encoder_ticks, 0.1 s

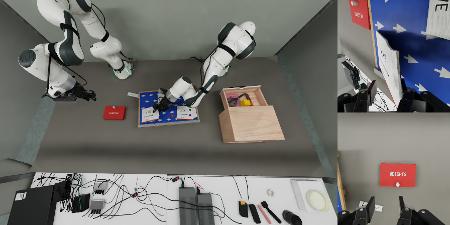R joints 19 -11 -16 -114 -3 103 5, 500 -508 395, 0 0 -100, 0 -100 0, 43. L joints -20 39 -27 -102 40 184 91, 529 -99 212, 36 -65 -67, -7 70 -71, 44. Camera 833 38 1054, -33 -4 -94, 0 100 -4
2263,1918,1868,755,2009,3216,2110,43,1819,2494,1744,891,2509,4139,3078,44

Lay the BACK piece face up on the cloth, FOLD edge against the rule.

2263,1918,1868,755,2009,3216,2110,44,1778,2491,1814,858,2511,4207,3067,44
